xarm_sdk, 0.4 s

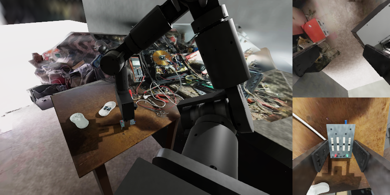R 400 -425 36, -1 -1 -100, -76 65 0, 43. L 435 417 -24, -6 0 -100, -68 -73 4, 86. Base. Head -62 35. Camera 104 -64 488, 39 -72 -57, -88 -48 2
right.set_servo_cartesian([399.5, -425.4, 36.4, 180.0, -0.6, -130.9])
right.set_gripper_position(427)
left.set_servo_cartesian([434.7, 417.0, -24.3, 177.5, 2.6, -43.0])
left.set_gripper_position(850)
base.move(0.0, 0.0, 0.0)
head.move(-61.7, 35.2)

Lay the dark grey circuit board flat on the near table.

right.set_servo_cartesian([380.6, -456.4, 39.5, 179.9, -0.6, -146.5])
right.set_gripper_position(388)
left.set_servo_cartesian([434.7, 416.9, -24.3, 177.5, 2.6, -43.0])
head.move(-61.6, 35.1)
